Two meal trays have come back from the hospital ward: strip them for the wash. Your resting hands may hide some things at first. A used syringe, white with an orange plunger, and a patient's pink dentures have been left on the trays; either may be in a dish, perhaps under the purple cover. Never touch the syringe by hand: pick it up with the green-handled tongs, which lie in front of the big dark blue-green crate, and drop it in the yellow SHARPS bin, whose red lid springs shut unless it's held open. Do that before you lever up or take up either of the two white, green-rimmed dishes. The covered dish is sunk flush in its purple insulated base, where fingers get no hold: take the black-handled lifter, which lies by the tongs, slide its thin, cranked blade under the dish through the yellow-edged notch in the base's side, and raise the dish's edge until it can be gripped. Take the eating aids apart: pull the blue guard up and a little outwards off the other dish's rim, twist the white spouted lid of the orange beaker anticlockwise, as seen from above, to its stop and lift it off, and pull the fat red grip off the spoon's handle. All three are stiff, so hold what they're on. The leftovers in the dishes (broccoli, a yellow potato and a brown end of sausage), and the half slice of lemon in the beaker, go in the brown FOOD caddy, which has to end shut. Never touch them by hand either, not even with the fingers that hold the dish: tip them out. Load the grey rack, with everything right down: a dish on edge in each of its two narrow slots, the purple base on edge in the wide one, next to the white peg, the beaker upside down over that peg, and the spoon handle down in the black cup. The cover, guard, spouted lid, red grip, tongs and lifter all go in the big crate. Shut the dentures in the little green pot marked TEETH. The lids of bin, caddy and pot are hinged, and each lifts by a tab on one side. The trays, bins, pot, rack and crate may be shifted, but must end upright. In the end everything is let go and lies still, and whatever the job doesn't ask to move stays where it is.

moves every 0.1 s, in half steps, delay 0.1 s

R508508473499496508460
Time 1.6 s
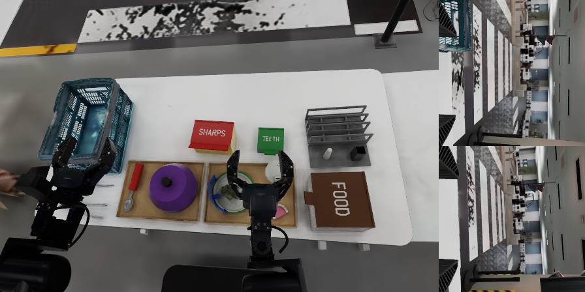C563 R501663323504505600600508496097e508633177 L394647331511510599599501489097e382633181

R516514445498494516460
R524522428496494517460e564468452 Le456494504
R516516447496496511466e571474471 Le442492506
R513516448491492507482 L506504499
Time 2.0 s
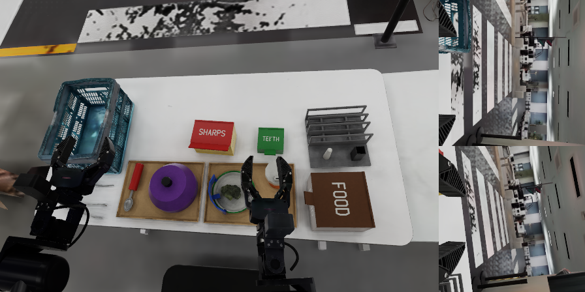C563 R504666313501506600598518498056e513630171 L393647331511510599599501489097e379633182

R515512439490490514490 L502504498
R517512449491494509500e565462472 Le447490510
R520506461484494502500e580458480 L511516490492506503464e426482509
R515502465478490499500 L529534480483514509464
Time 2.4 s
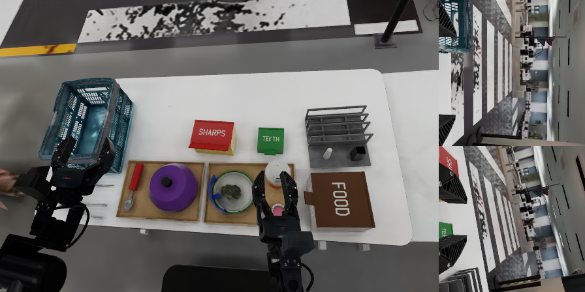C563 R508668303496513599597525501043e525623165 L394648331512511599599501488095e373632182

R522494470471490494500 L532538473479514507468
R523492476468492491500 L533530475481514507482
R522482487470492488500 L533532475481514507495e453484509
R521484491468492487500 L533532475481516507500e453486513
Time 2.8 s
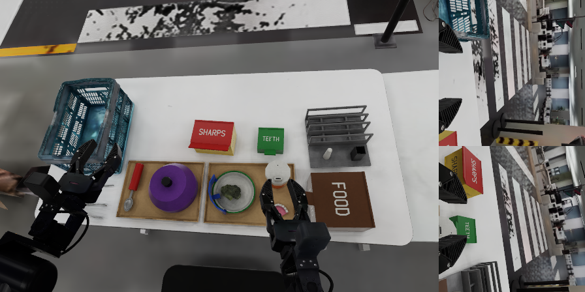C563 R512669298491534593598522501043e539613163 L400656326520526594597504478061e365629182

R522482497467492483500 L533534475481516509500
R522482499469492480500 L533532475481514509500
R522488499474494477500 L535530475481514509500
R522490501476496477500 L535530477481516509500
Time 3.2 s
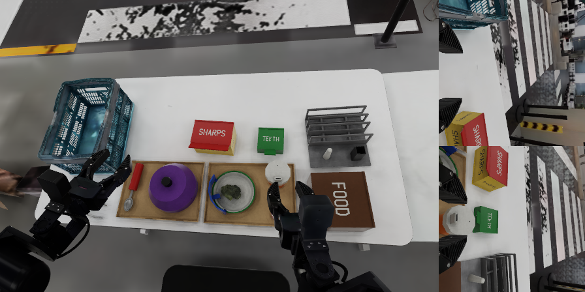C563 R517669296493558581599510502043e551607167 L406665321528541587594506467061e360628185

R520500497478498477500 L535530477481516509500
R520500501484498472500 L533530477483516509500
R518512495485500470500 L533530477483516509500
R515518494487500470500 L533532475481516509500
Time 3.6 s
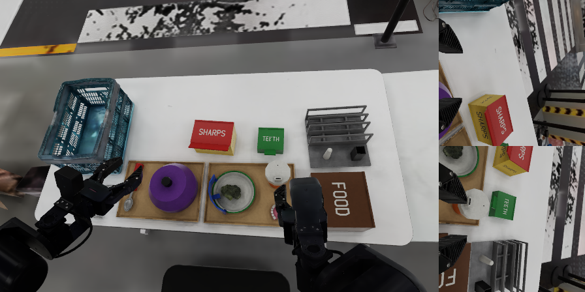C563 R522670294505570571600492501043e556610176 L412672316534554577590505457061e357629190

R511528490491502467500 L533530477481516509500
R512536488493504465500 L533532477481516509500
R506542483495504468500 L529530478483516509500
R504536487496502472500 L523526480487514508500
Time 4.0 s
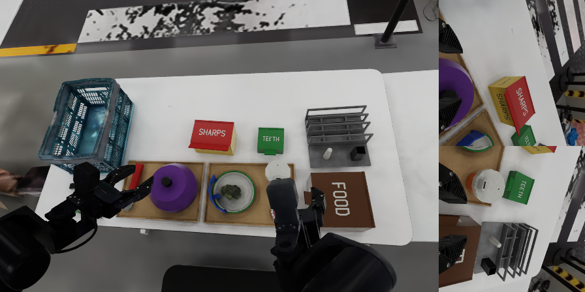C563 R526676292525570567594467499043e555616183 L419679311539566564585502447061e356631198

R502532486495502479500 L514524484489510510500
R501518494498502488500 L506516489493506507500
R501516494499502490500 L505514491495504505500
R505516495500502488500 L504516489495506505500
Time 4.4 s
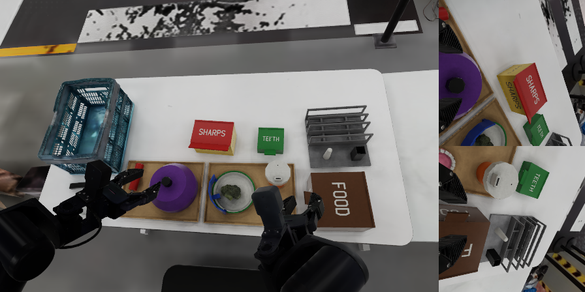C563 R527681290536567565589454499043e552620186 L423683308540571557581501442061e356632203

R501518494498500488500 L506516489493506505500
R501516492499502490500 L503514492493504507500
R503514493499502490500 L503514492495504505500
R503514493498502488500 L503514492497506505500
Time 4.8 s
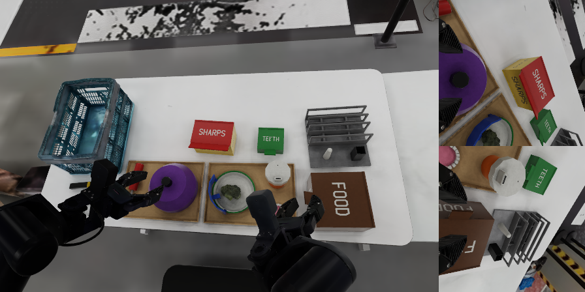C563 R528684288542564564584447497043e550623187 L425685307541575553579500439061e356633207

R503512495499500490500 L501514490495504505500
R500508498 L495510495497502505500
L495506497
L493504497
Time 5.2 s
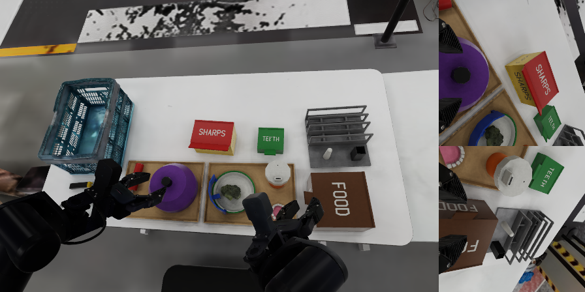C563 R529685288545563564582443498043e549624187 L426686306541576550578499438061e357633208

L493504497
L493504497
L493504497
L494504499
L496502499
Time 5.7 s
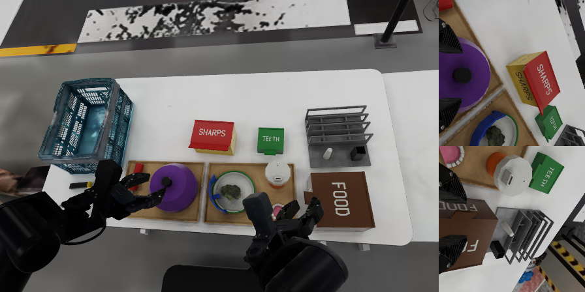C563 R529685288545563564582443498043e549624187 L425687305541576550578499438061e356633208

hold
hold
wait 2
R510512513 L509518509
R520524525 L519536519
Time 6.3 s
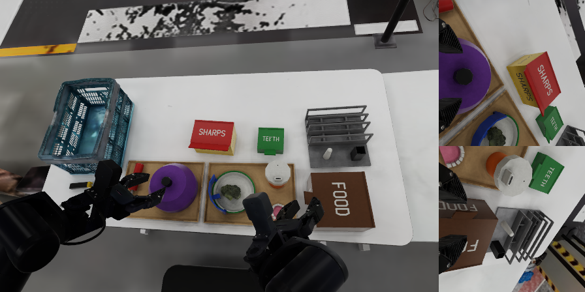C563 R529686289545563564582443498043e549624188 L426688306540577550578500437061e356633209

R527530530 L524546525
R527530530 L524544527
R525490519 L514526516500500500460
R525448506500502502500 L505508505500500500460
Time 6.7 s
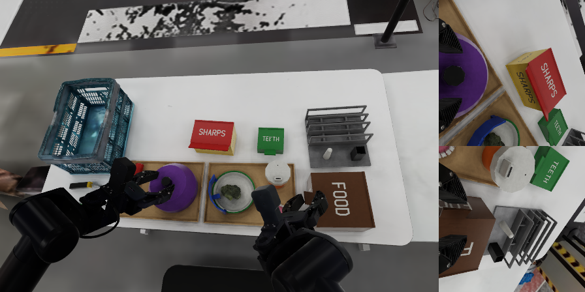C563 R534690294545563563582443499043e551624191 L429696310540577550578500438054e359635212

R521438505 L502500502500500500460
R527438504503502506500 L502500502500500500466
R531434502501500510500 L502500502500500500472
R531440504503500510500 L500500502500500500472
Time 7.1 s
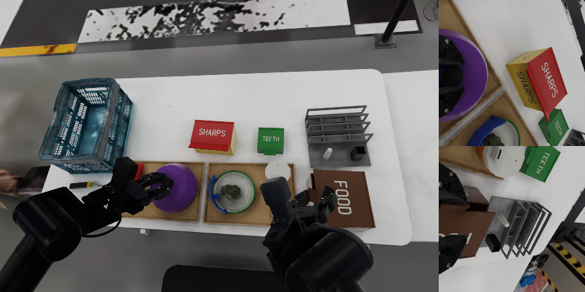C563 R537680294542566563585447498043e554621189 L430696310540577550578500438029e359635213

R539442502503502510500 L500500502500500500472
R542442498502502512500
R543446502503502508500
R543456502503500508500 L500470500
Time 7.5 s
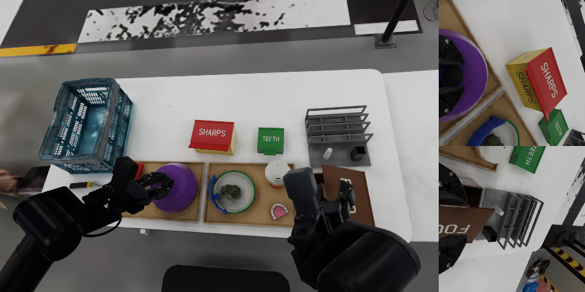C563 R543669294536568563589455498043e558615185 L430696310540577550578500438029e359635213

R544462500501500510500 L500440500
R552458498501502510500 L503414508
R538470498501502506500 L501436510
R548472499501502506500 L501466510
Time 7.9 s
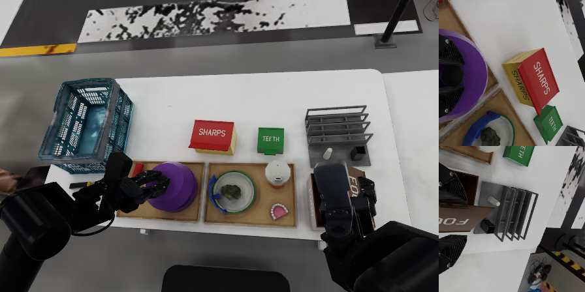C563 R551662294531571564592462498043e561608181 L430686309540578549578499437029e360636214

R558472498500500514500 L501490504
R564472499501502510500 L501492504
R570480496501504508500 L501494504
R572488495500502512500 L501494504
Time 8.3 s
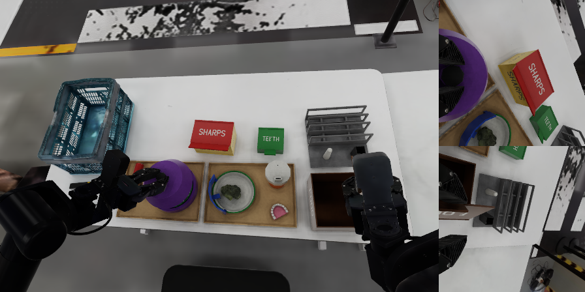C563 R561658294523573564596472499043e563602176 L429685310540577549578500438029e360636215

R568490494499504510500 L503494504e487494508
R568496494501504510500 L500494502e485494508
R564500497502502512500 L494498503
R566504492499504510500
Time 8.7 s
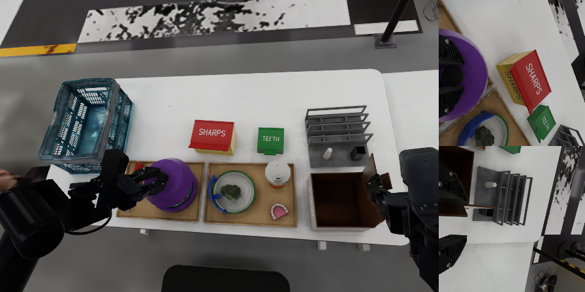C563 R574656294516574565598480498043e563598174 L430684311540577550578500438029e359635216

R538502494499502506500
R530504498
R528504500500500502500
R532506497
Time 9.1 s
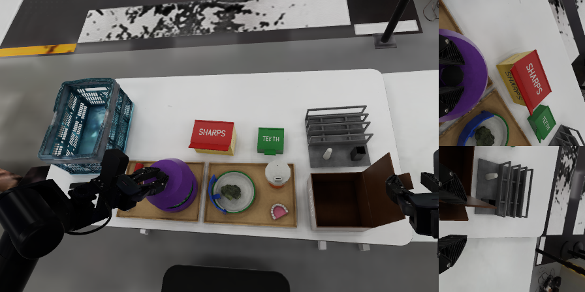C563 R580657293514575565599483497043e564596173 L430684310540577550578500437029e359635216

R526506496500500502500
R520504497 Le487494508
R518504497498502502500 Le485492510
R516502500
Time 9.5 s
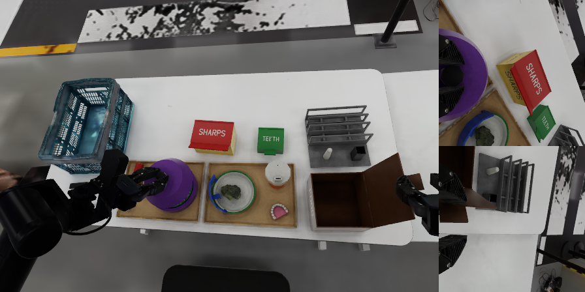C563 R584658293513575564599485497043e564594173 L430683310540577550578500438029e358635216

R516502500 L504502497
R516502500500500502500
R510502499
R508500497
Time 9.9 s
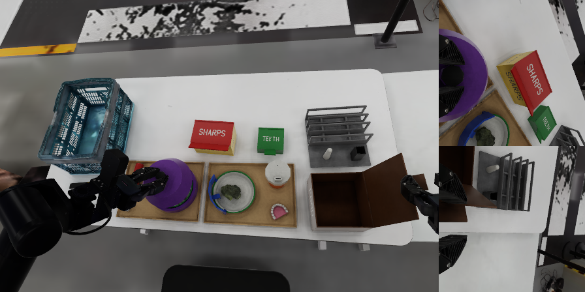C563 R586659293512576564599487497043e565594174 L430684310540577550578500438029e357634217

R506500497
R506500497
R506502497
R506502497
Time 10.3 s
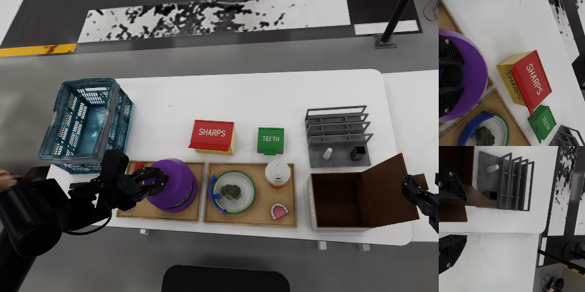C563 R587658293512576564599487497043e565594174 L430684310540577550578500438029e357634217

R506502497
R504502497
hold
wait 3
R484472476501500504540 L475472526502492488490
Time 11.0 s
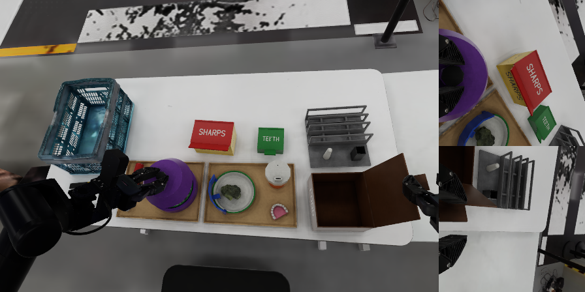C563 R587658293512576564599486497043e565594173 L430684310540577550578500438029e357634217

R465444455501498508540 L451444552506482473490
R450446473504494516533 L434438562508478475490
R445466500505494519515 L444450549505482477490
R443480508505494521500 L454454545503484477490
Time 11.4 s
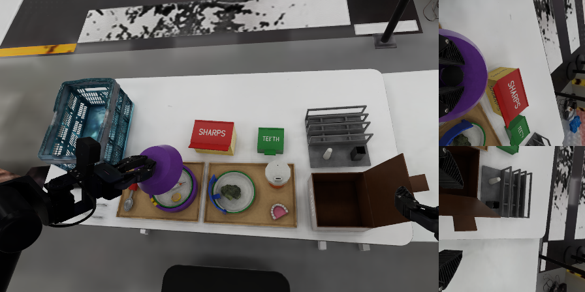C563 R581652286506576564600494498082e561593168 L422674319547568557583489445029e355633214

R440482515505494523500 L452456545503484479490
R438486515506492525500 L452454545505484479490
R438488519506492527500 L452456543505484479490
R438490517506494527500 L452458541502488484490
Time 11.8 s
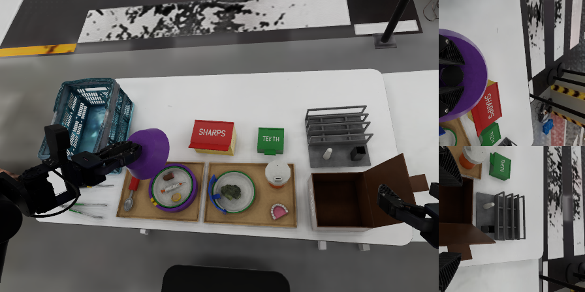C563 R570650288491574566599511501084e561594168 L414665327551559563585477453029e356633213

R438490517504494528500 L450458542502490486490
R436490518504492528500 L448452548504492485490
R462490514504494516500 L468472529503494490490
R461490512504496516500 L464474528501498494490
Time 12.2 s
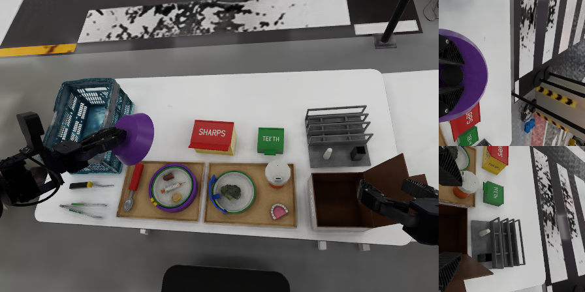C563 R559649290476570567596528505084e561597170 L405657335553553567585469457029e356633216

R447488514505494523500 L458470530499502494490
R438490515506492527500 L440460545499500496490
R459492512503496518500 L462474530
R481494507501498506500 L460478528500504500490
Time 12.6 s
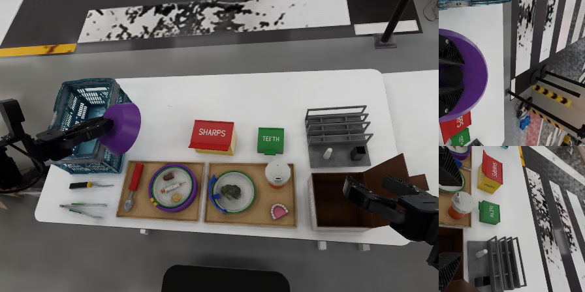C563 R551648292464565568591541508084e561598171 L398651341555551566584466457029e352631223

R493492505 L454478529496508503490
R493494505 L437472542497508505490
R491492505 L462480528498506502490
R493492505 L458490530496502503490
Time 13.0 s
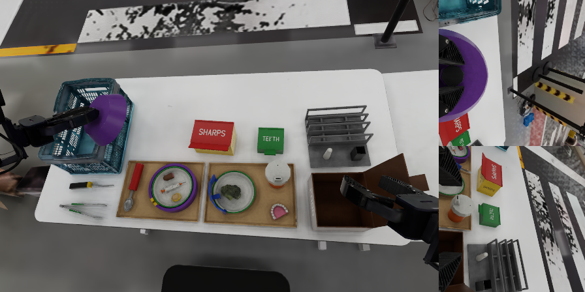C563 R550648293464564567590542508084e562599172 L387646348557553563582467453029e344623232

R494494503 L453492535492500501490
R496496503 L436488546493498505490
R498496500 L462492530e476464530
L462500530494494501490e484470529
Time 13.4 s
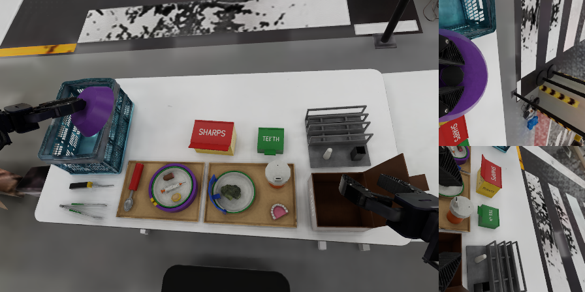C563 R549647293463564568590542509084e562599172 L378644355556556561583466455029e340617239

L453506537490490501490
L440502547488488504490
L462498532492492503490
L462502532492490501490
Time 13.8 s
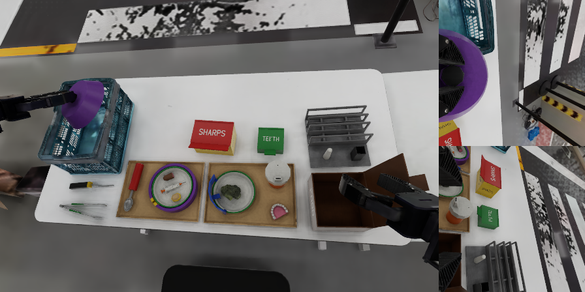C563 R549647293463564568590542509084e562599172 L369645362551561560586465463029e339611247

L453510539490486501490
L444510549488482502490
L466506533492488499490
L468512533492488499490e503472532
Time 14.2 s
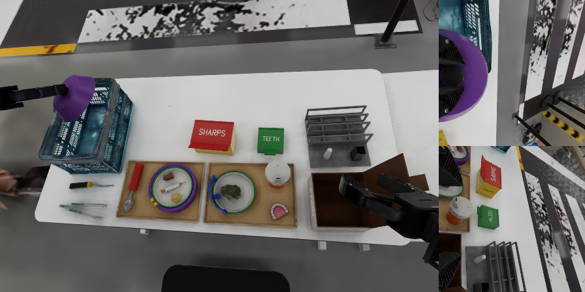C563 R549647293463564568590542509084e562598172 L360646369545565561589464473029e340607254

L459522538490486501490e508468539
L449524540490484503490
L472540526494490501490
L492562515
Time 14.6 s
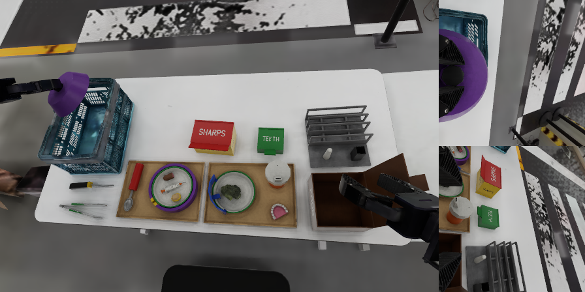C563 R549647293463564568590542509084e562598172 L352651376538569561592464483029e342602260

L497574505496498499490
L500576500
L504578497498500502490
L507584495
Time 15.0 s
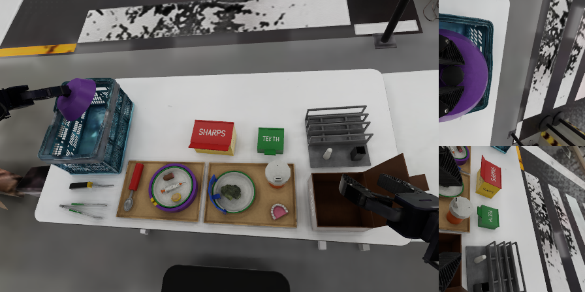C563 R549647293463564568590542509084e562598172 L350663378537570562592464485029e345604262

L509556493496500503490
L509552495497500510490
L510560501501502518490
L519562495500502516490
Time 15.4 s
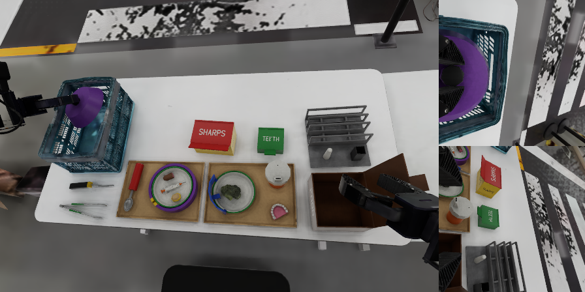C563 R549647293463564568590542509084e562598172 L350677378531573561595472486029e348609262

L519564495499502522490
L518564497500502530490
L526548498501502520490
L522542497500502516490
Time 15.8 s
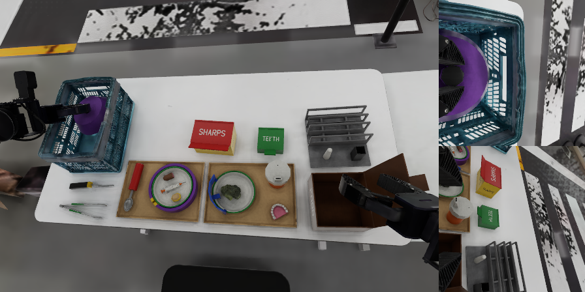C563 R549647293463564568590542509084e562598172 L352687378519577561598486486029e352613260

L510538501503502518490
L520540497500502516490
L516532496500502512490
L512524498
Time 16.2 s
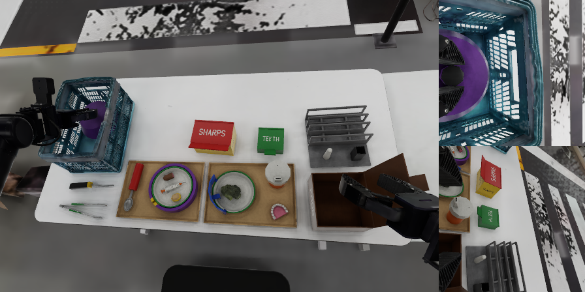C563 R549647293463564568590542509084e562598172 L354695377510578562599499486029e355617260

L506522499
L503524495
L506520497
L504516501
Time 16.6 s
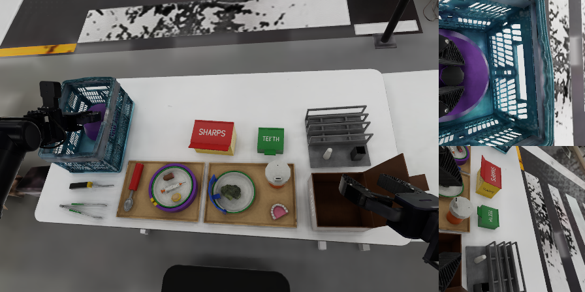C563 R549647293463564568590542509084e562598172 L354699377509578562599500485029e357618260

L504516501
L506514499500500502490
L506508499500500502524
L506506499498500500524
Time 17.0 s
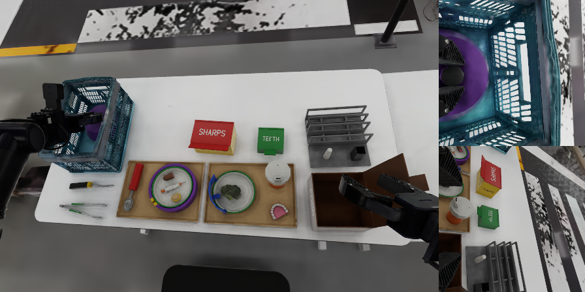C563 R549647293463564568590542509084e562598172 L354701377508578562599501486030e358618261

L506502499500502500522
L506502497500502500510
L504504497
hold
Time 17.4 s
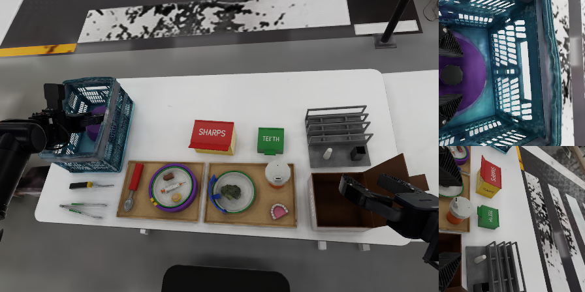C563 R549647293463564568590542509084e562598172 L355701378509578562599501485052e358618260

hold
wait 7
L500458474
L498418448
L491388441
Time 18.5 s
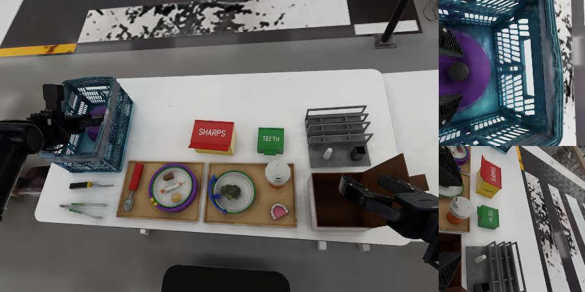C563 R549647293463564568590542509084e562598172 L355695372509579561599500486052e353619255

L498388442
L498390442
L497390440
L515416447502502502540
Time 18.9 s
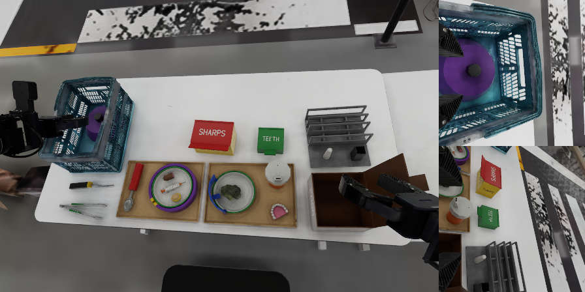C563 R549647293463564568590542509084e562598172 L355677361509579561599500485052e345619244

L534442455503504504540
L538468468502506502535
L547486475502506502517
L557500473500506502506
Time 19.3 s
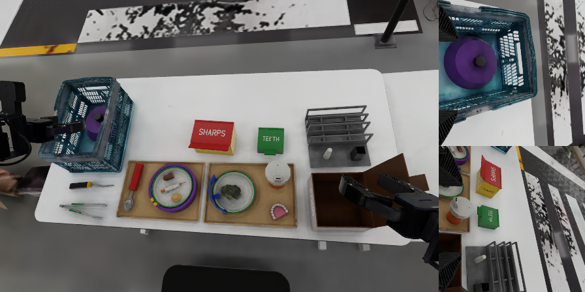C563 R549647293463564568590542509084e562598172 L360667353509578562598502483091e343620239

L575506471500510502500e506510487
L548500481500506502500e490496489
L543504479501506504500
L555506478501508504500
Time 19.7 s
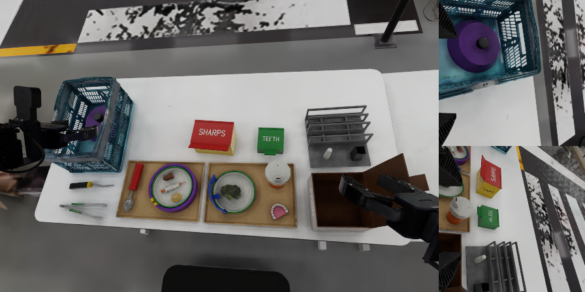C563 R549647293463564568590542509084e562598172 L372668348510578562598504479094e346623237

L577508471500510502500
L553504478500506502500
L554504480500508502500e494496499
L562504481500510502500e490492503
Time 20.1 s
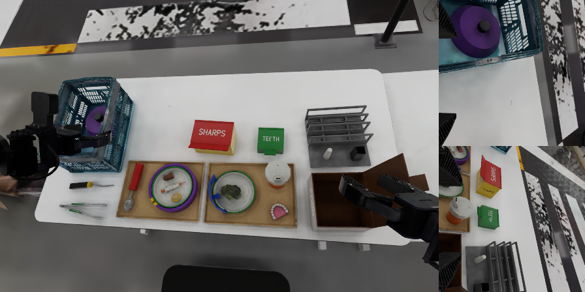C563 R549647293463564568590542509084e562598172 L383669344512578561596505474094e348626236

L571508477501512504500
L553502486500508502500
L557500486500510500500
L563498487500510502500e503494518
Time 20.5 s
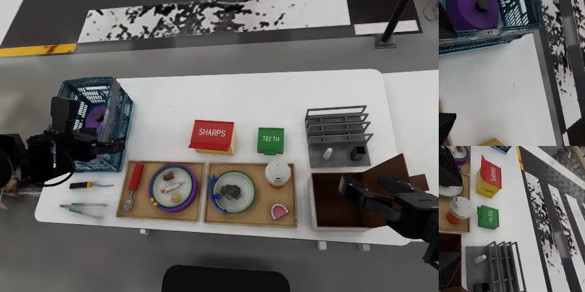C563 R549647293463564568590542509084e562598172 L394671340515579560595506468094e349626237

L578502482498512502500e503494524
L549502491498510502500
L549504491498510500500
L561504491498510500500
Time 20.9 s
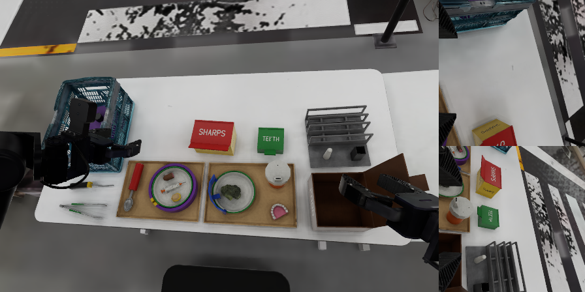C563 R549647293463564568590542509084e562598172 L408672337519579558592507461094e351626241

L575504487498514500500e517498530
L551502492500510502500e500488526
L546502495498510502500
L562504493496512501500
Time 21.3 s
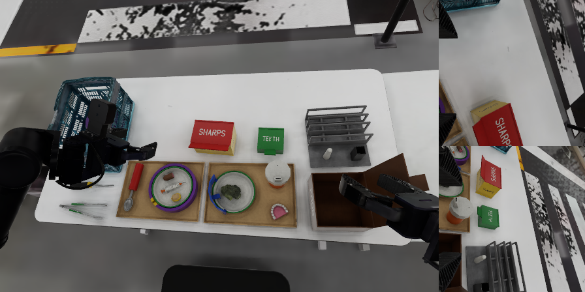C563 R549647293463564568590542509084e562598172 L419672336522580556589506455094e354626245

L576500493498514500500
L552500494498510500500e508490529
L550502495498510500500e505484534
L554504498498512502500
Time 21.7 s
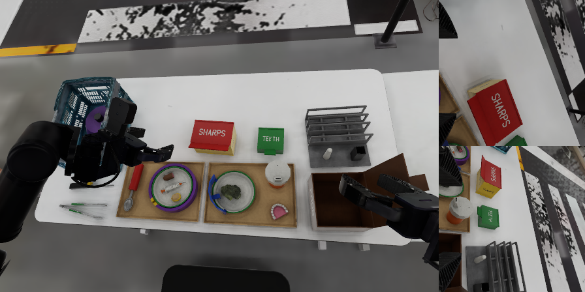C563 R549647293463564568590542509084e562598172 L431673334527581552585505448094e359626251

L574502493498516500500
L552500496498512500500
L550502495498512500500
L562506493500514498500e517486530
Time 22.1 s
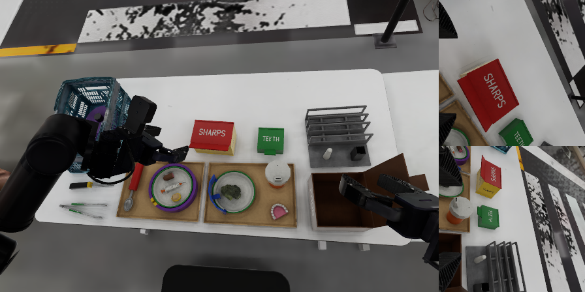C563 R549647293463564568590542509084e562598172 L443673333532582548580504441094e364624257

L575506489500516498500e521484533
L545506491500510500500
L549504491500510498500
L559508489501514496500
